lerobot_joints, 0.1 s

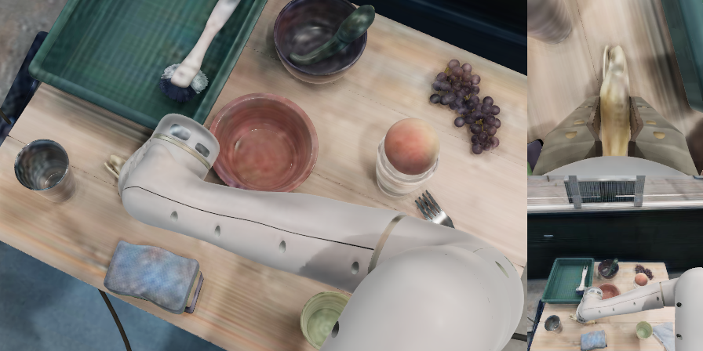R joints -7 60 75 100 -65 49 15, 450 181 21, 10 33 -94, 96 -28 0, 30. Camera 208 -121 1101, 29 13 -95, 41 -91 0
{"j1.pos": -7.1, "j2.pos": 60.3, "j3.pos": 75.2, "j4.pos": 100.4, "j5.pos": -65.2, "j6.pos": 49.5, "j7.pos": 15.0, "grip.pos": 20}

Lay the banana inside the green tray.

{"j1.pos": -7.2, "j2.pos": 60.0, "j3.pos": 75.3, "j4.pos": 100.4, "j5.pos": -65.0, "j6.pos": 49.6, "j7.pos": 14.9, "grip.pos": 0}
